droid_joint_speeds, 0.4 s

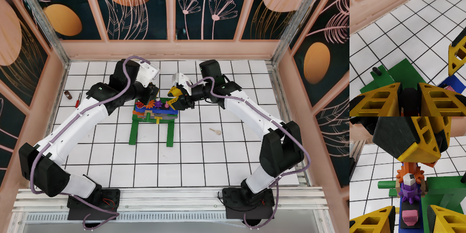R joints 28 93 75 -23 -53 -33, 314 2 254, 4 91 -40, 100 -7 -4, 33. L joints -32 83 80 -37 6 5, 344 65 281, 58 -50 -64, -65 -76 0, 15. Camera -167 -5 967, 49 -1 -87, -1 -100 1

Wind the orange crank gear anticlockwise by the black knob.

[0.00, 0.00, 0.00, 0.00, 0.00, 0.00, 0.63, 0.02, -0.02, -0.02, 0.02, -0.01, 0.00, 1.00]
